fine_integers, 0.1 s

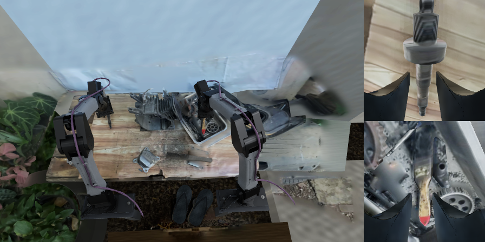R 410 -160 42, 34 -5 -94, -13 -99 0, 28. L 463 372 27, 45 15 -88, 31 -95 -1, 36. Camera -122 -17 925, 50 -2 -86, -4 -100 0
40963,-16025,4193,30622,-2051,5395,2762,46326,37172,2706,-29344,-4593,-7336,3575

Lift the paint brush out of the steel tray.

40692,-16132,2410,30617,-1991,5129,2834,45818,36958,4309,-29466,-4588,-7009,3638
